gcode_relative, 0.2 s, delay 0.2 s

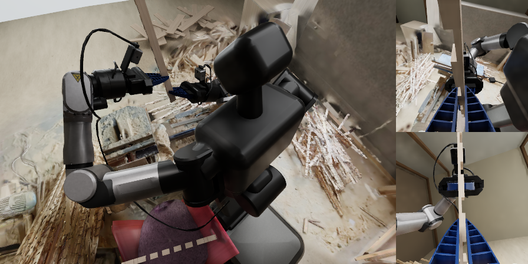R 309 69 463, 17 84 52, 98 -9 -18, 9. L 321 76 530, -14 -93 -34, -98 9 18, 9. Camera -149 340 1017, 39 -35 -85, -67 -74 0

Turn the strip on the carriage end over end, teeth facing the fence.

T1 G91 G1 X-0.5 Y-0.3 Z-0.4 A-0.4 B-0.2 C0.0 S0.0
T2 G91 G1 X-0.2 Y-0.9 Z0.4 A-0.4 B0.2 C0.2 S24.4
